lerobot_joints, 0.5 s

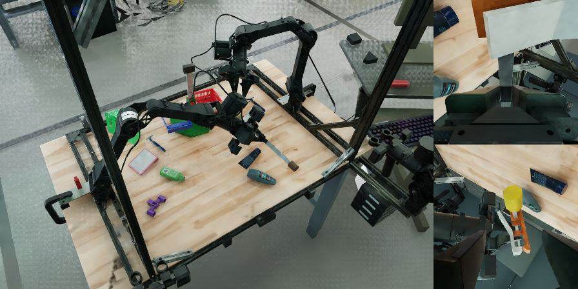R joints -29 89 74 -70 -55 52, 13 -146 223, -69 45 -56, -6 -81 -58, 49. L joints -12 123 96 -8 15 80, -175 -116 160, -43 -72 -55, 2 -61 79, 14. Camera -791 462 1036, 57 -36 -74, -53 -85 0
{"right_j1.pos": -28.7, "right_j2.pos": 88.7, "right_j3.pos": 73.6, "right_j4.pos": -69.7, "right_j5.pos": -55.2, "right_j6.pos": 52.1, "right_grip.pos": 61, "left_j1.pos": -12.4, "left_j2.pos": 123.1, "left_j3.pos": 95.7, "left_j4.pos": -8.1, "left_j5.pos": 15.1, "left_j6.pos": 80.1, "left_grip.pos": 17}

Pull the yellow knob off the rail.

{"right_j1.pos": -24.2, "right_j2.pos": 93.8, "right_j3.pos": 73.4, "right_j4.pos": -63.8, "right_j5.pos": -54.0, "right_j6.pos": 49.5, "right_grip.pos": 60, "left_j1.pos": -12.4, "left_j2.pos": 123.1, "left_j3.pos": 95.7, "left_j4.pos": -8.1, "left_j5.pos": 15.1, "left_j6.pos": 80.1, "left_grip.pos": 0}
